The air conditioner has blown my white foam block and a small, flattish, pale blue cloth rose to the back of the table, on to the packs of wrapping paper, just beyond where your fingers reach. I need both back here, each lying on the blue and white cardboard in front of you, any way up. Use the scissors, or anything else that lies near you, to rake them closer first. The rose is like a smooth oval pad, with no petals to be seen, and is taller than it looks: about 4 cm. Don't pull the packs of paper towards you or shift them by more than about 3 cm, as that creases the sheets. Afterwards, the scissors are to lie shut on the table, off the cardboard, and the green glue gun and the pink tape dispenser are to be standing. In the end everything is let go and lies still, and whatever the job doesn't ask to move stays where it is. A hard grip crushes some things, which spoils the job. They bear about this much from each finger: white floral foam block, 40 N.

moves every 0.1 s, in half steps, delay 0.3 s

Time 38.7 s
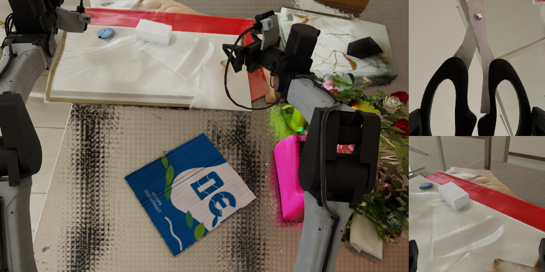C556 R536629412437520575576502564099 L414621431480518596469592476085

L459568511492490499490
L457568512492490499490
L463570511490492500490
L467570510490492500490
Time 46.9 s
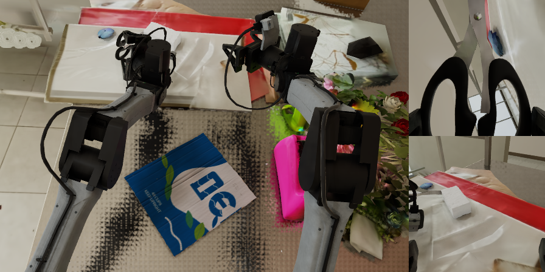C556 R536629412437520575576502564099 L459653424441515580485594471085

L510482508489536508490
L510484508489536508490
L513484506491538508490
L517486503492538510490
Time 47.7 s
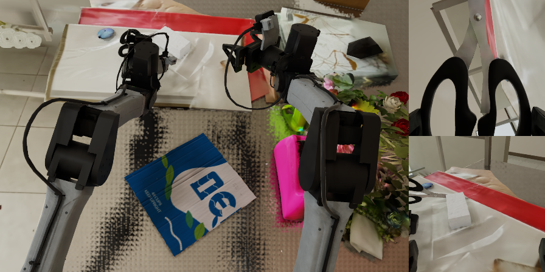C556 R536629412437520575576502564099 L462653426463516592479595475085

L518490497492538510490
L520492496494538509490
L519492494494538509490
L517492495494538509490
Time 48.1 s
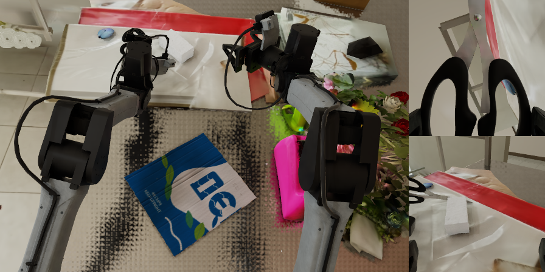C556 R536629412437520575576502564099 L464652428476517596476594478085

L519492493494538509490
L519492491494538511490
L518492489494538511490
L518492489494538511490
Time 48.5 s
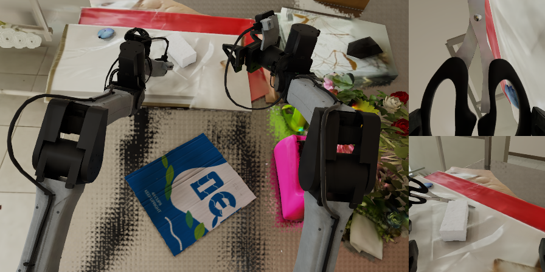C556 R536629412437520575576502564099 L466652428489517598473594481085

L518492487494538511490
L519494482496536509490
L518494478496532509490
L521494468496526509490
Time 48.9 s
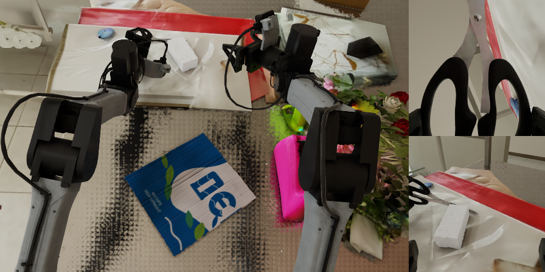C556 R536629412437520575576502564099 L467652429502517598470594484085

L520494462496520509490
L519496456496514509490
L518496454496512509490
L518496452496510509490
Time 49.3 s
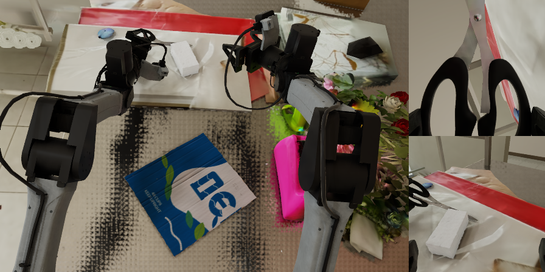C556 R536629412437520575576502564099 L469652427512518598469594487085

L519498450497510509490
L525498449497508509490
L527498448496508509490
L527496446496508509490
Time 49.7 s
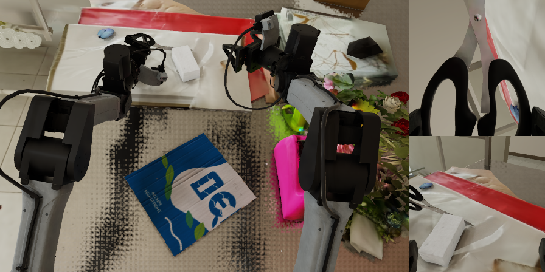C556 R536629412437520575576502564099 L469653423513518597468594487085

L527498446496508509490
L523498449497506509490
L520496452497506509490
L519496456497506507490
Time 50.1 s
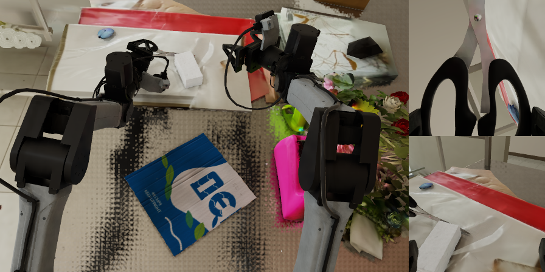C556 R536629412437520575576502564099 L472653417514518597468594487085

L517496458495506507490
L509486480497506509490
L500476498497506509490
L488450512497504509490
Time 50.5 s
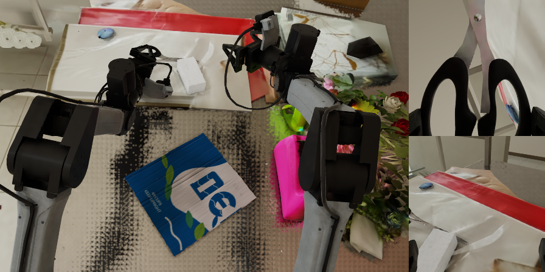C556 R536629412437520575576502564099 L474653412515518597468594487085

L478426522499502508490
L469398520502502510490
L455372518506500509490
L448358517512498508490
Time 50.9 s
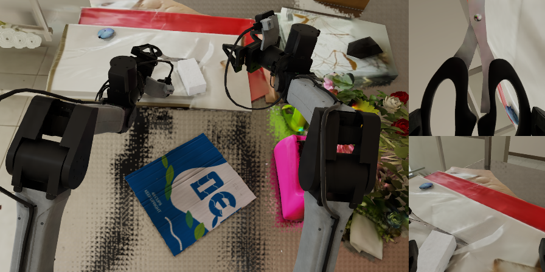C556 R536629412437520575576502564099 L475652413515522596467593484085

L450350515515498505490
L469374508517502503490
L486398501514504501490
L491424496513504502490
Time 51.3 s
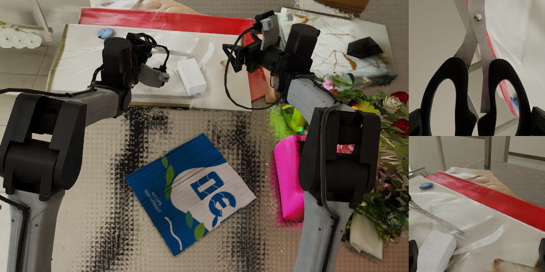C556 R536629412437520575576502564099 L470645417513528595464591478085

L493434493511504502490
L493434493511504502490
L493436493511504502490
L493440493509504503490
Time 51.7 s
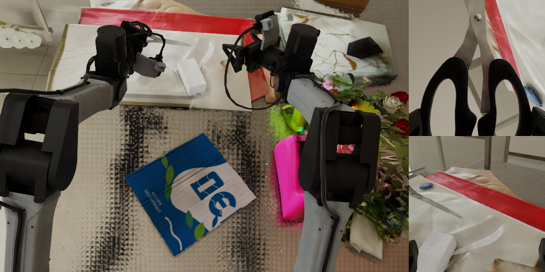C556 R536629412437520575576502564099 L468639418511525596464591480085

L493458495506504501490
L495484497
L500508498
L502518500
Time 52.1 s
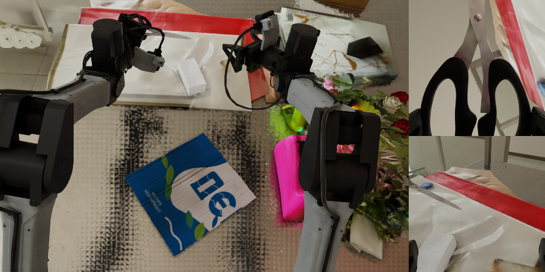C556 R536629412437520575576502564099 L468631418513521597463592485085

L502518500
L502516500
L502516500
L500516500
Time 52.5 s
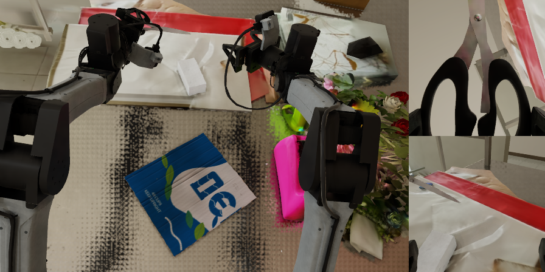C556 R536629412437520575576502564099 L467629418514520597463592487085

L500514500
L502514500
L500514500
L500514500
L482514503498496500490
L467512508498494500490
L438512515498488500490
L416512521498486500490
L405508527498484500490
L406504533500484500490
L424500530502486500490
L426498530504488499490
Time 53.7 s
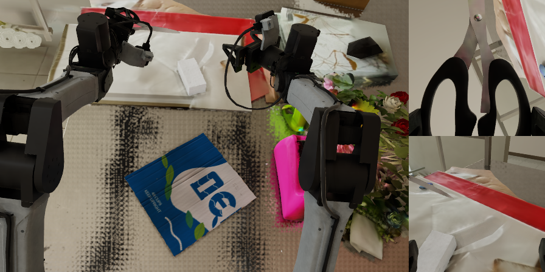C556 R536629412437520575576502564099 L458630419508522597464592483085

L422500530502486500490
L424502530502486500490
L418502531502486500490
L414502532502486500490
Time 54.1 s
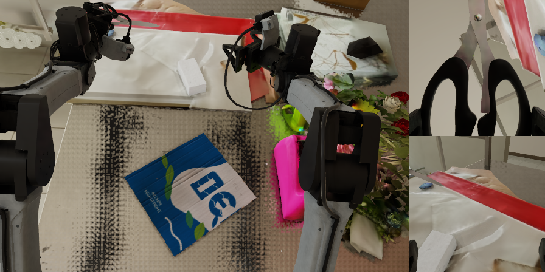C556 R536629412437520575576502564099 L445630422501522598465592480085

L420500529502486500490
L416500527504486499490
L414500530504484499490
L420500529502486500490
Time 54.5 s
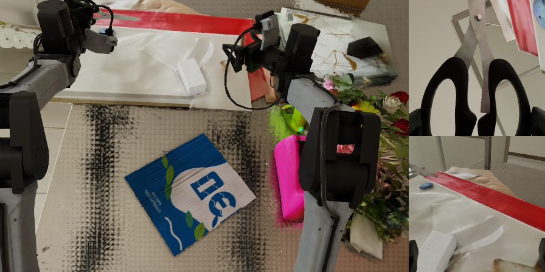C556 R536629412437520575576502564099 L432630426494522597467591477085

L417504527502484498490
L414504528504484499490
L425502524504484499490
L434522520504486497490
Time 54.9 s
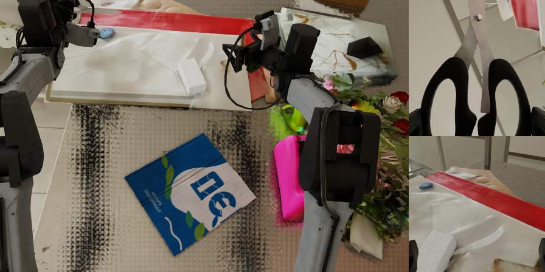C556 R536629412437520575576502564099 L419630430487522597468591474085

L444540518504488497490
L462554515502490498490
L475560511502492498490
L485554507504494497490
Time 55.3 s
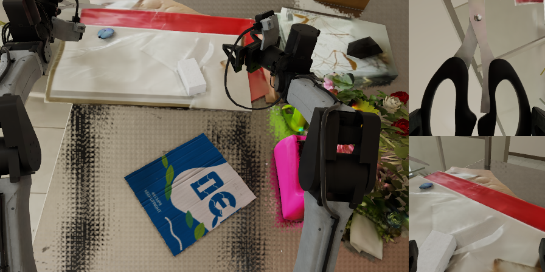C556 R536629412437520575576502564099 L408631433482522596470592474085

L489546506506494497490
L488546502501494496490
L490564500495494495490
L490572500495494495490
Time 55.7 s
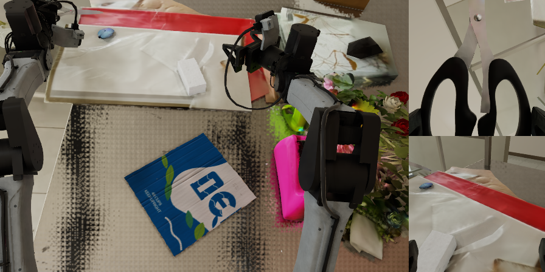C556 R536629412437520575576502564099 L406637435480520596470592475085

L490570500495494495490
L490568500495494495490
L490556500495494497490
L492552499497494496490
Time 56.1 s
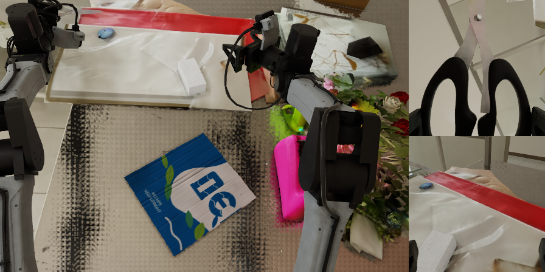C556 R536629412437520575576502564099 L406639435480518596470593477085

L491552497497494496490
L491556497495494497490
L491558497495496495490
L492552499495494495490
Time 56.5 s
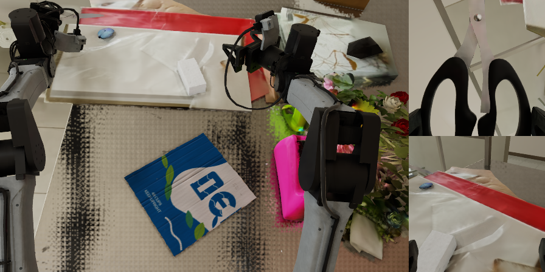C556 R536629412437520575576502564099 L406642435480518596470593477085

L492546499495494497490
L492540499495496497490
L492536499497496496490
L492536499497496496490
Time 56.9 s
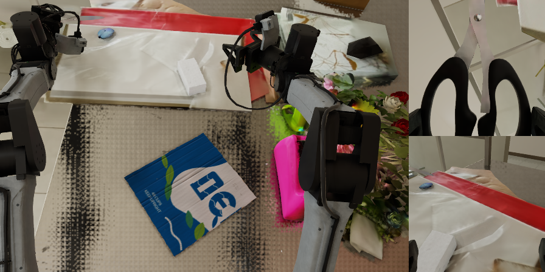C556 R536629412437520575576502564099 L406644435480519596471593476085

L492530499497496496490
L491518497
L494502499
L496492499
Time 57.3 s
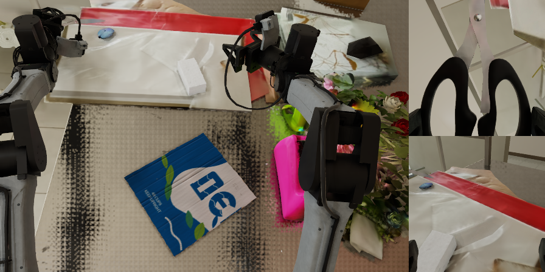C556 R536629412437520575576502564099 L406648435480520596472593475085

L496494499
L498494498
L498496500
hold
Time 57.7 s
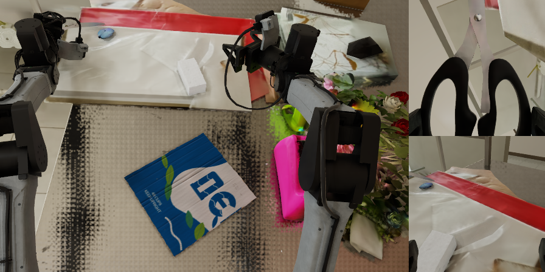C556 R536629412437520575576502564099 L405650435479521596473593474085

L502496500
L502496500
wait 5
L502496500
L500494500
L500494500
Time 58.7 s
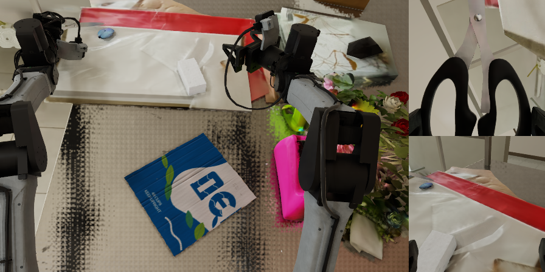C556 R536629412437520575576502564099 L405650435479521595473593474085

L500492502
L500492502
L504492499
L508492497
L513492494
L517486493
L523484490
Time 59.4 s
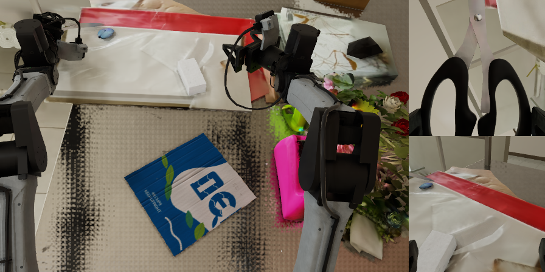C556 R536629412437520575576502564099 L405651435479521595473593473085

L528482489
L530484484
L532486484
L538488483
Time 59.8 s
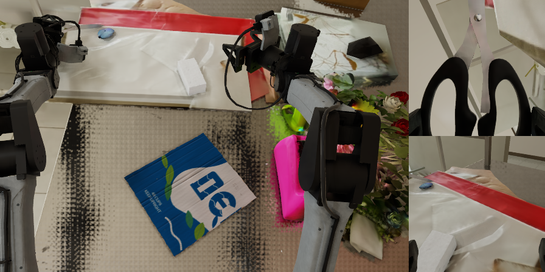C556 R536629412437520575576502564099 L405651433478520595475593474085

L542490482499504504490
L544494484497512505490
L544496486497518505490
L543496488497524505490
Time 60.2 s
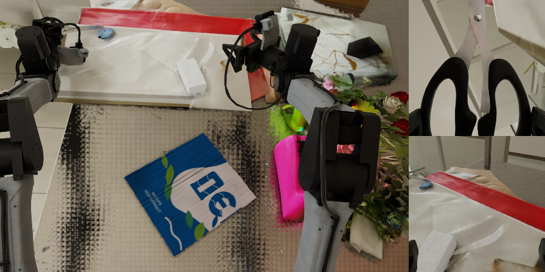C556 R536629412437520575576502564099 L406651430477520595475593474085

L543498488497530505490
L542498486497534507490
L546498486497536507490
L538496483497534507490
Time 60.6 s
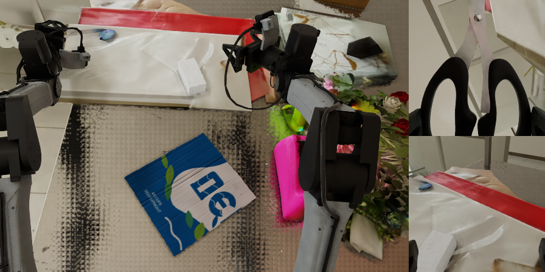C556 R536629412437520575576502564099 L408651427480520596475594475085

L531496482497534507490
L531496482499534506490
L531496482499536508490
L531496480499536508490
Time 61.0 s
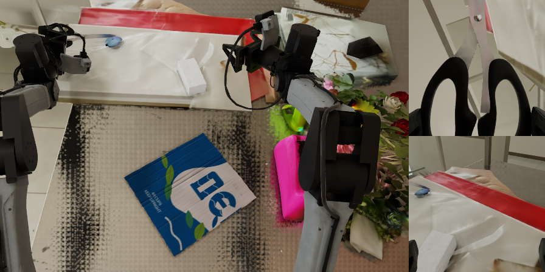C556 R536629412437520575576502564099 L412652425492520598472594479085

L531496480499536508490
L533496478499534508490
L532496476499532506490
L533496470499524506490
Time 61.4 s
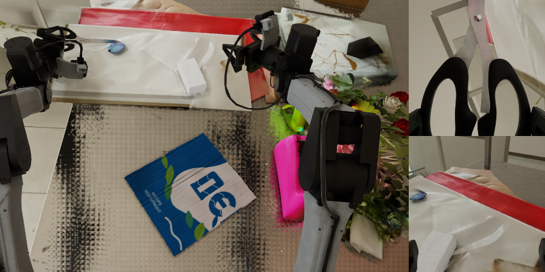C556 R536629412437520575576502564099 L414652423505520598470594483085

L530496466499518506490
L530496464499514506490
L528496464499512506490
L526496465499510506490
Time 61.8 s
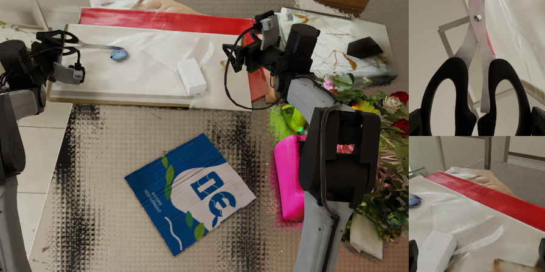C556 R536629412437520575576502564099 L416652419514520597468594486085

L526496465499508506490
L526496463499508506490
L526496463501508506490
L527496461501508506490
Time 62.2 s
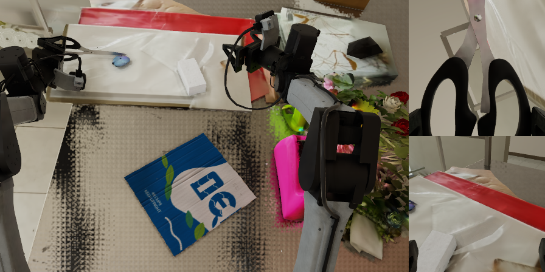C556 R536629412437520575576502564099 L418652414516520597468594486085

L527498461499508506490
L529496460499508504490
L529496460499508506490
L530498462499508506490
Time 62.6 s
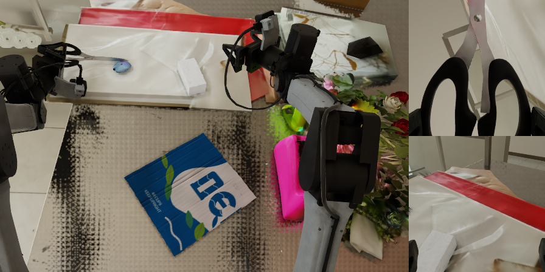C556 R536629412437520575576502564099 L419653408516520597467594486085

L530496462501508506490
L530498466501508504490
L529498468499508504490
L528496473499508504490
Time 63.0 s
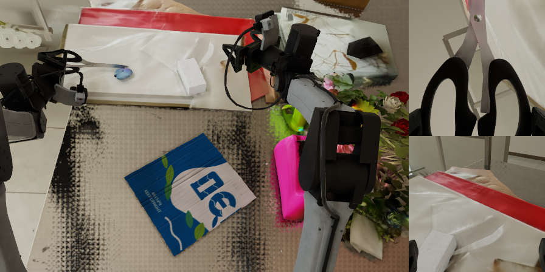C556 R536629412437520575576502564099 L421653402516520597467593486085

L526496475501508504490
L517486495501508506490
L511478514501508506490
L503452526501506506490
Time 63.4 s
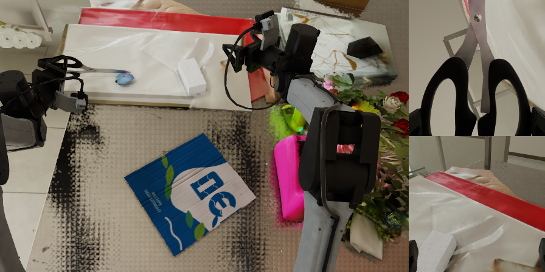C556 R536629412437520575576502564099 L422653397516520597467593486085

L496426533501506506490
L490394526506504509490
L483364519510502510490
L480352514514500512490
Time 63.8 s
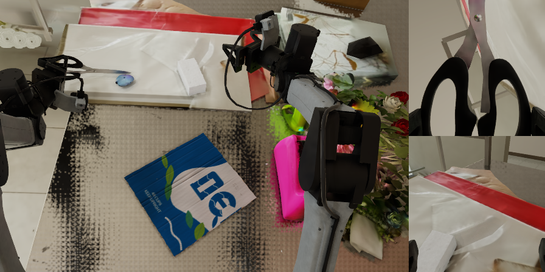C556 R536629412437520575576502564099 L423653398517523596468593483085

L478352512518498511490
L486390511516500509490
L493430507511500506490
L497456507507502505490
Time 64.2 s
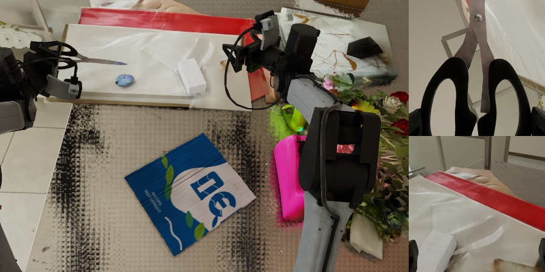C556 R536629412437520575576502564099 L420642400516527595467592480085

L497462507507502505490
L497460507507502505490
L497458507509502506490
L499462504509502504490
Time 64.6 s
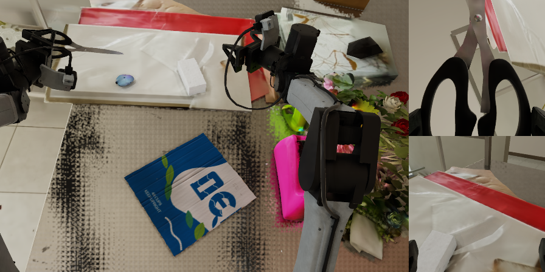C556 R536629412437520575576502564099 L419635400516524596466592482085

L498468502507502503490
L500476502
L502484502
L504496499
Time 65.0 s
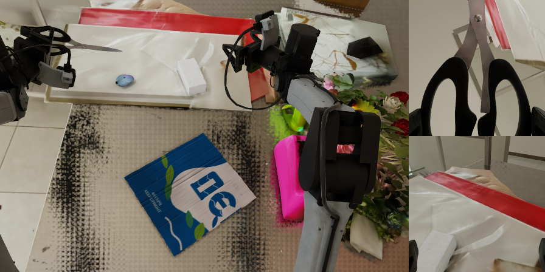C556 R536629412437520575576502564099 L419633401515523596464592484085

L504504499
L504504499
L502504500
L502504500
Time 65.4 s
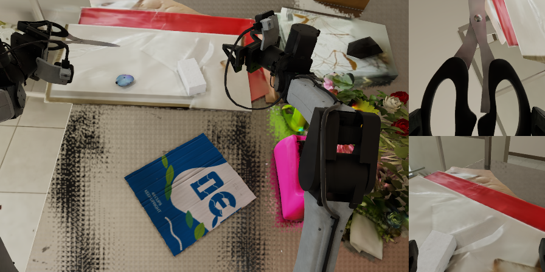C556 R536629412437520575576502564099 L419630401515521597464592486085

hold
L500504500
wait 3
L505504495497498494490
L509504492494496487490
L514504485488492478490
L521504480484490470490
L524508475481486463490
L527518471476484456490
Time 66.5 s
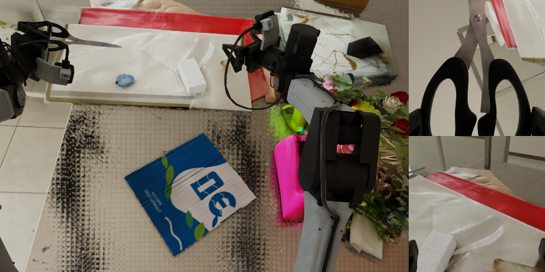C556 R536629412437520575576502564099 L419630401516522596466593484085

L535528467473482452490
L537530467473480452490
L536530465473480452490
L534528463473478452490
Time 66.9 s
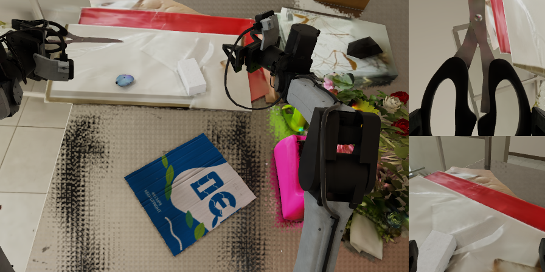C556 R536629412437520575576502564099 L421628397515528595483595475085

L531530460473476452490
L531530458473474452490
L531534456473474454490
L531534456473474454490
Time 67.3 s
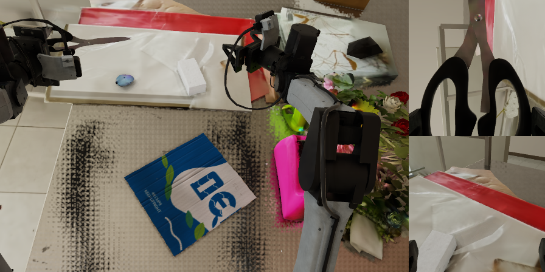C556 R536629412437520575576502564099 L425628392514536592506593463085

L530536454471472454490
L530538452471470454490
L530536450472470456490
L527538448472468458490
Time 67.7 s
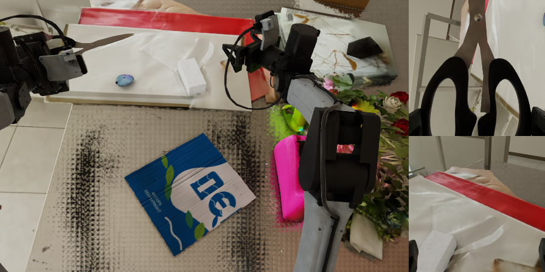C556 R536629412437520575576502564099 L429629386513544589530584454085

L527538446472468458490
L526540442474466460490
L524540441473466460490
L524542441473464460490
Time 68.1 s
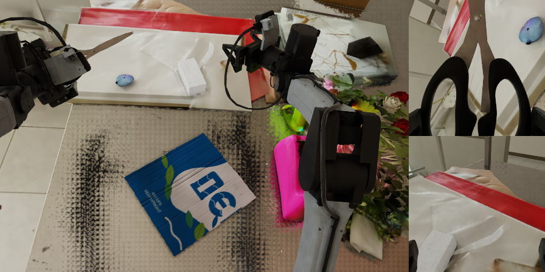C556 R536629412437520575576502564099 L433631378512553584552569450085

L522542441473462462490
L521544437473462464490
L521546433471462465490
L519546434472460466490
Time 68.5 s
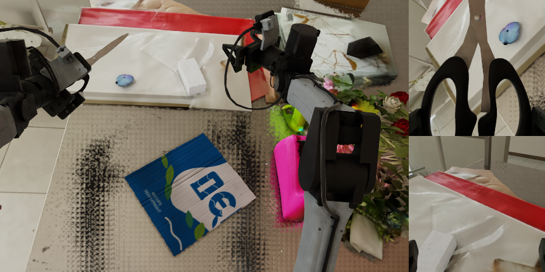C556 R536629412437520575576502564099 L436632370510560579571551452085

L517544434474458468490
L516544432474458470490
L514546428472456470490
L511546427473456472490
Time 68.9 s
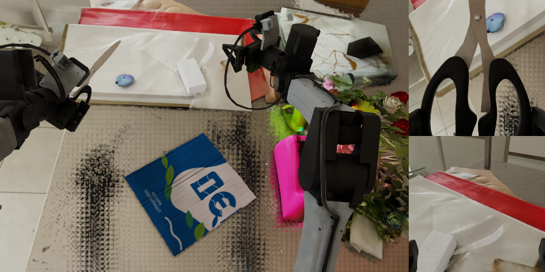C556 R536629412437520575576502564099 L439634360508568573586532461085

L509550425473454474490
L509552423475454476490
L509570427478460480490
L508586432481464485490
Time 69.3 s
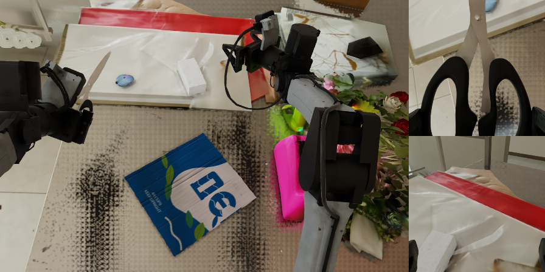C556 R536629412437520575576502564099 L442637350507575566596513475085

L506590442482472489490
L506594452485480495490
L505596459490488500490
L505590460490492502490
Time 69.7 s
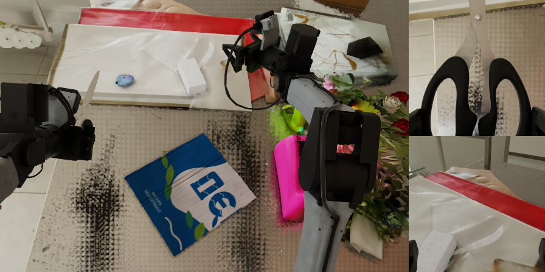C556 R536629412437520575576502564099 L444643339504580560600501492085

L505592459489494504490
L503586463491496504490
L503586463489496504490
L501578463487496504490
